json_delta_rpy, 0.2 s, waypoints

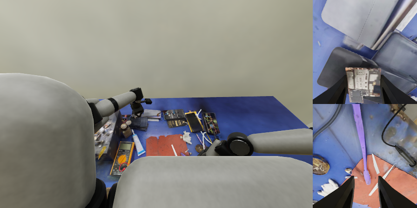R 213 -141 85, 13 11 -98, -62 78 1, 30. L 545 199 55, 0 0 -100, -88 -47 0, 42. Base. Camera 65 61 659, 69 1 -72, 0 -100 -1

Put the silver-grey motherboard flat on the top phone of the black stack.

{"right": {"position": {"x": -1.6, "y": 1.7, "z": -6.0}, "rotation": {"roll": 0.2, "pitch": 0.1, "yaw": 0.1}}, "left": {"position": {"x": 0.6, "y": 0.9, "z": -2.4}, "rotation": {"roll": 0.1, "pitch": 0.1, "yaw": 0.1}, "grip": 0.36}}
